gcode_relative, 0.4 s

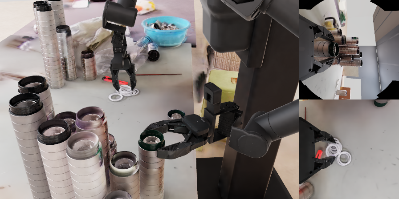R 315 -243 21, -9 -3 -100, 99 -10 -9, 56. L 225 350 198, 92 40 0, 40 -92 0, 76. Camera 255 939 695, -4 -85 -53, -100 4 1

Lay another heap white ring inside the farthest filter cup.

T1 G91 G1 X-0.2 Y6.0 Z43.1 A1.1 B-0.3 C0.6 S49.1
T2 G91 G1 X-32.7 Y-20.7 Z-0.5 A0.8 B-0.1 C-0.7 S75.8
